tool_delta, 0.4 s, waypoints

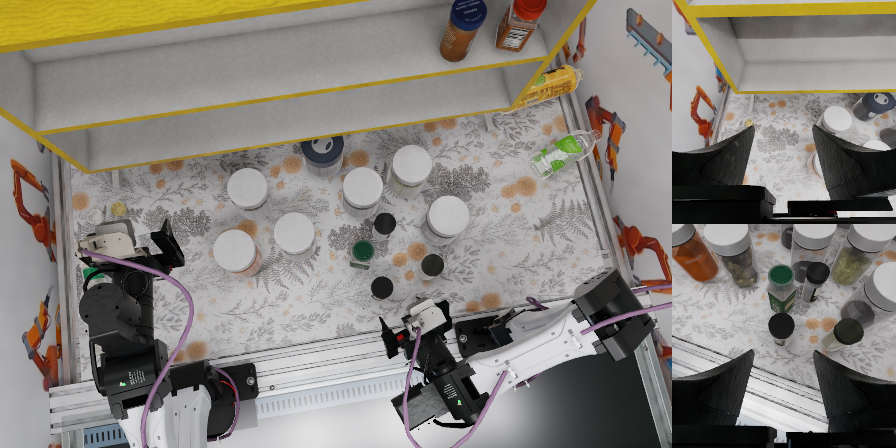R 124 1007 62, -43 39 81, 88 0 47, 76. L -312 842 185, -16 22 96, 99 0 16, 77. Camera 1130, 0 98 22, 100 0 0

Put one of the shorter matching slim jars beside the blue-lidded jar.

R488497502502505499501 L500500500500500500499
